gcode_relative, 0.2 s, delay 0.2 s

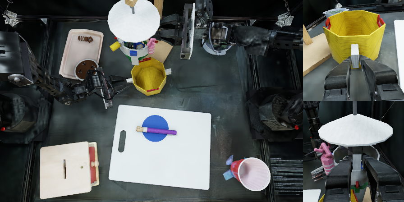R 195 -10 269, 10 99 -3, 100 -10 -1, 13. L 121 78 55, 29 -95 -13, -96 -28 -8, 12. Camera -117 2 721, 24 -2 -97, -1 -100 1

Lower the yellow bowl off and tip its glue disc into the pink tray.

T1 G91 G1 X0.0 Y0.0 Z0.0 A0.0 B0.0 C0.0 S0.0
T2 G91 G1 X-1.0 Y-1.9 Z3.1 A0.0 B-0.3 C-0.1 S0.0
